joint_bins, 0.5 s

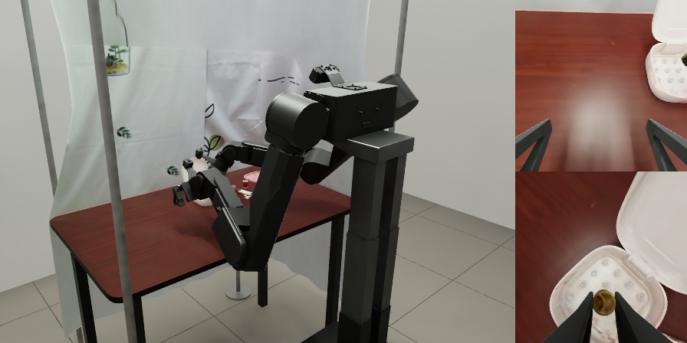R joints -43 -8 33 -56 -19 12 62, 572 97 62, 40 41 -82, 69 -72 -2, 21. L joints 7 -18 -10 106 15 14 -60, 465 245 85, 76 0 -64, 0 -100 0, 97. Camera -768 982 699, 72 -61 -34, -65 -76 0

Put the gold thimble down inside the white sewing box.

127 129 137 135 124 126 120 21 128 128 128 128 128 128 128 255
